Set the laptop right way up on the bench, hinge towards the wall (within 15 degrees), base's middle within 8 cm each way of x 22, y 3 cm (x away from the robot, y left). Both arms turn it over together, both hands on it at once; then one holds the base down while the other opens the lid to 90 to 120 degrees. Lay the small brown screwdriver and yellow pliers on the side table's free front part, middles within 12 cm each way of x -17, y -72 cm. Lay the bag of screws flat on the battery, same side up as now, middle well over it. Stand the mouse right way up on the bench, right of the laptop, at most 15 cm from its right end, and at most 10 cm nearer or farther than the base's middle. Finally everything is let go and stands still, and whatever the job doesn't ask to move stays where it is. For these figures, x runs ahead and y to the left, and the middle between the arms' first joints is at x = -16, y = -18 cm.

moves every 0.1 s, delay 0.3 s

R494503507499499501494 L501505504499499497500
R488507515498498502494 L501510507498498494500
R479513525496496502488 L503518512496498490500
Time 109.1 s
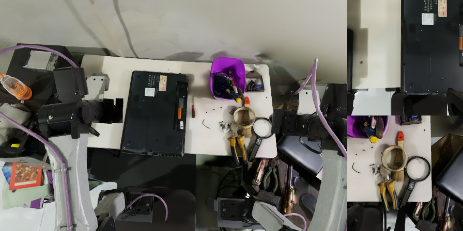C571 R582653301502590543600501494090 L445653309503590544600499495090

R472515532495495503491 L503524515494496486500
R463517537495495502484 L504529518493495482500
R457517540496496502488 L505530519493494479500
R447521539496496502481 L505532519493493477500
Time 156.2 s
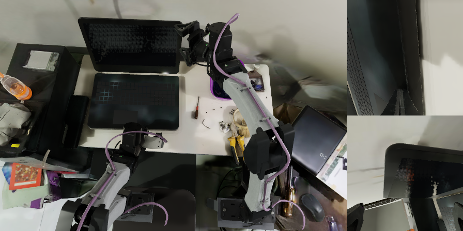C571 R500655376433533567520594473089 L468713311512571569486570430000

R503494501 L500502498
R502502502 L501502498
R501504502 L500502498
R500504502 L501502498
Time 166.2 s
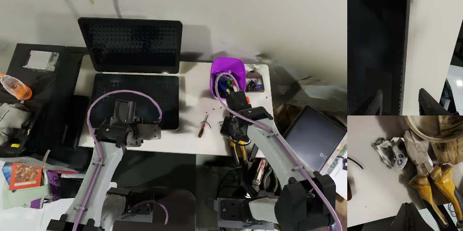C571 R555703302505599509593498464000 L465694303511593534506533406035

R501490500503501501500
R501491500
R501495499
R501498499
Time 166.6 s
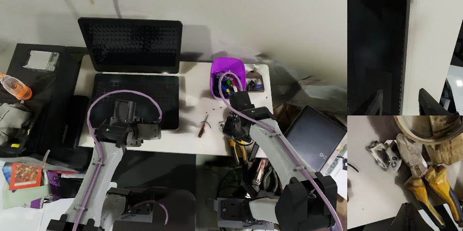C571 R556703302505599509593498462000 L465694303511593534506533406035

R500499499
hold
hold
hold
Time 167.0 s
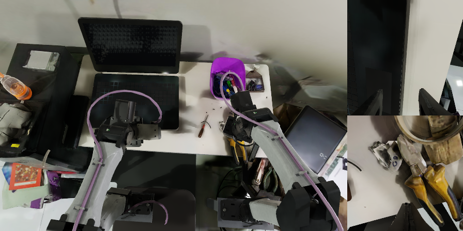C571 R556701302505599511593499462000 L465694303511593534506533406035

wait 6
R492501505500500500514
R484502508499501501507
R466506515496502502511
R450513518493502503507
R441520515490504504516
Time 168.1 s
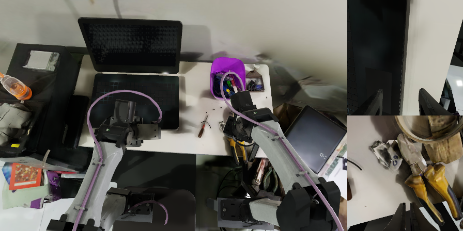C571 R555701302504599511593500462007 L465694303511593534506533406035

R440522510490505503510
R453519504492506502510
R465517499493506501505
R483513496494506500500
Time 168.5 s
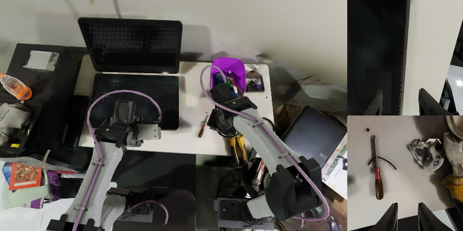C571 R539703308501600507593502463022 L465694303511593534506533406035

R493510496495504499500
R498508496496503498500
R499508496496502498500
R499509496496501498500
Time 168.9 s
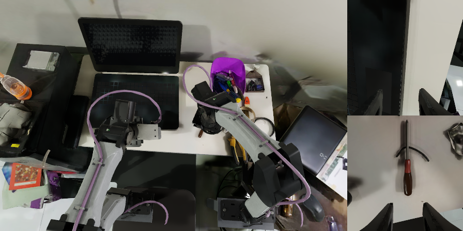C571 R528705309499600503592502460029 L465694303511593534506533406035

R499509497496500498500
R500508497497500498500
R500505498
hold
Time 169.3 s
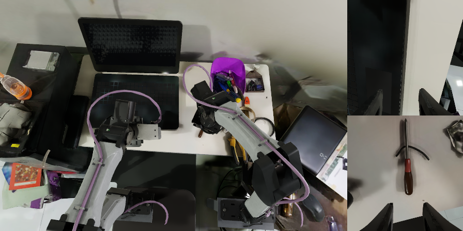C571 R528706309499600502591501458029 L465694303511593534506533406035

hold
hold
hold
R499507498500497500500
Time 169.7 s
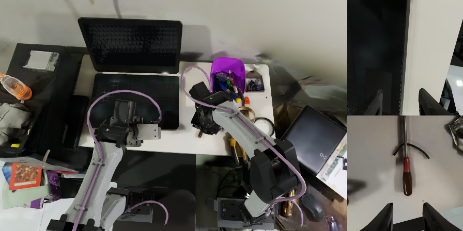C571 R528707308500600500591500458029 L465694303511593534506533406035

R498513497500495500500
R498526497500495500500
R499536498500495500500
R500537500500497500500
R499531503502497501500
R498520505503498502500
R498513505503498502500
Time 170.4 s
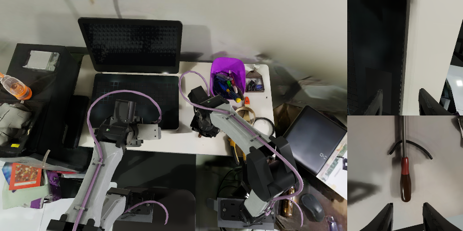C571 R527713307501600498592498460029 L465694303511593534506533406035

R498510504503498501500
R499510502
R501511500
R501511500
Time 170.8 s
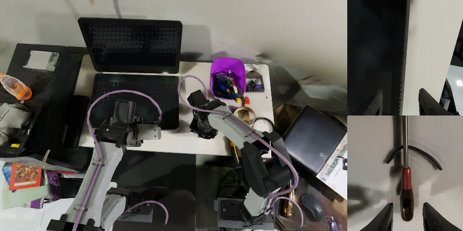C571 R527720307501600499592499460029 L465694303511593534506533406035

R501510499
R501510499
R502508499500498500495
R502507499500498500495
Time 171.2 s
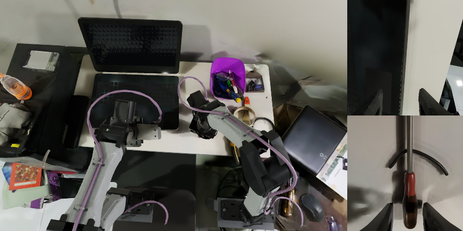C571 R527722308500600500592500460029 L465694303511593534506533406035

R502505499500498500490
R501505499500498500490
R501505499500498500490
R501505498500498500492
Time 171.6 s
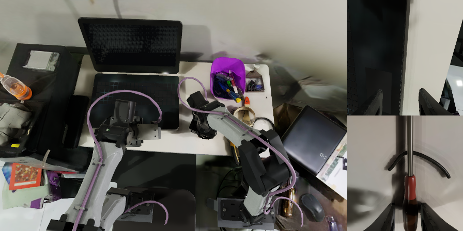C571 R527723308500600500592500461025 L465694303511593534506533406035

R501505498500499500492
R502505497499499500495
R502505497499499500495
R502505497499499500505
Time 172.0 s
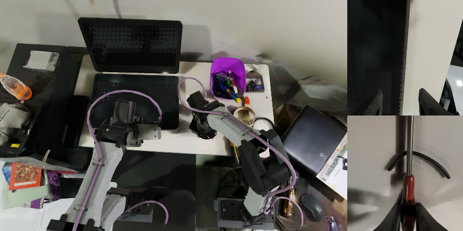C571 R527723308501600500592499461014 L465694303511593534506533406035

R502505497
R502505497
R502505497
R502505497
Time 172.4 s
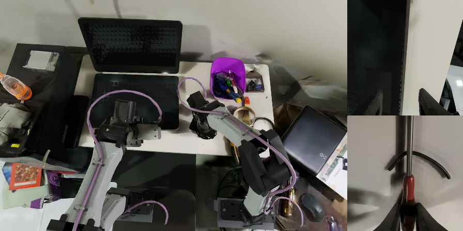C571 R527723308500600500593499462014 L465694303511593534506533406035

R502505497
R502505497
R502505497
R502505497
R502505497
R502505497
R502505497
R502505497
R501501498
R501497499
R501490499
R500483500
R500476501
R500470502
R499473503
R499477502
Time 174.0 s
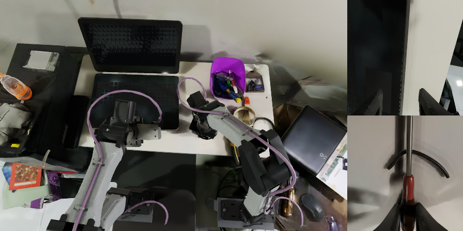C571 R527723307501600499593499463014 L465694303511593534506533406035

R499480502
R499482503503501502500
R498482505503501502500
R498482505503501502500
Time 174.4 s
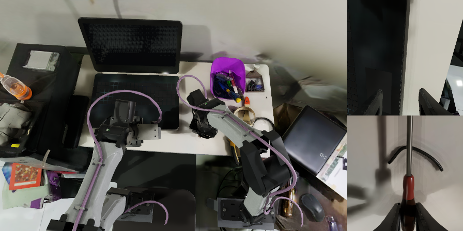C571 R527720307502600497593497463014 L465694303511593534506533406035

R498484505503501502500
R499490503
R500497500
hold
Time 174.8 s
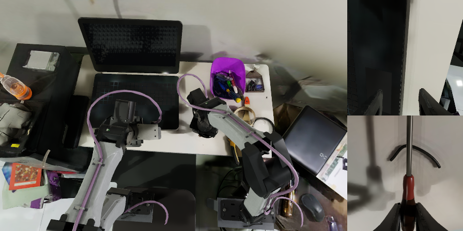C571 R527717307501600498593498463014 L465694303511593534506533406035

hold
hold
hold
hold
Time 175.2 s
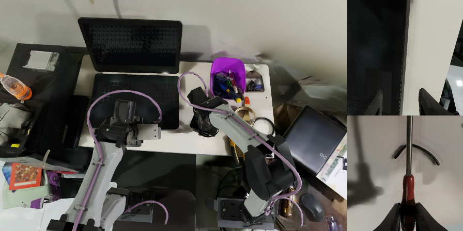C571 R527715308500600500593500463014 L465694303511593534506533406035

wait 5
R505494498500502500500
R510487495499503499500
R525472492500508500500
R538457490502513500500
R560455483503521501500
R576465473500525500500
R588485466496530499500
R589498467493533499500
